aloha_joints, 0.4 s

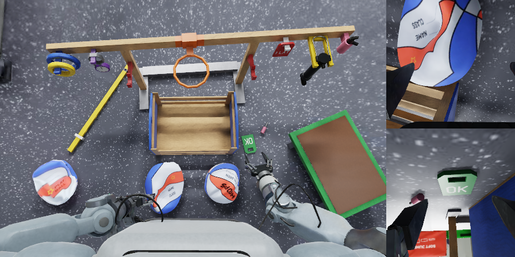R joints -64 35 -40 88 -126 -21 -29, 316 -274 49, 75 14 -64, -18 98 0, 74. L joints 62 -14 45 -127 85 1 38, 141 196 153, 22 -25 -94, -7 96 -27, 101. Camera 155 -8 1213, 24 1 -97, 0 -100 -1
[1.082, -0.249, 0.779, -2.220, 1.475, 0.014, 0.661, 0.99, -1.121, 0.612, -0.699, 1.534, -2.198, -0.365, -0.510, 0.73]

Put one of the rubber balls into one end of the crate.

[1.096, -0.304, 0.796, -2.151, 1.487, 0.018, 0.618, 1.00, -1.121, 0.612, -0.699, 1.534, -2.198, -0.365, -0.510, 0.73]
